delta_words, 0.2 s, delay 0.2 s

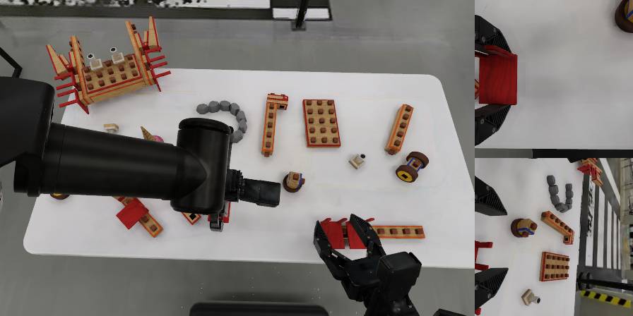R 213 617 109, -17 50 85, 98 0 19, 73. L -44 704 153, 0 100 -1, -9 -1 -100, 66. Camera 740, 0 92 39, 100 0 0

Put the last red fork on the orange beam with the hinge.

R right 0 open 1 L left 46 up 20 away 17 cw 18 close 41
